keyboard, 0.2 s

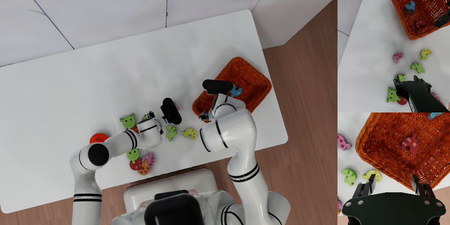R 165 1280 149, 0 100 1, 100 0 -9, 62. L -46 1357 143, 3 98 18, 45 15 -88, 63. Camera 1417, 0 99 13, 100 0 0

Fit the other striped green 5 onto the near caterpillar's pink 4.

L> d4 s2 k1 q16 l3
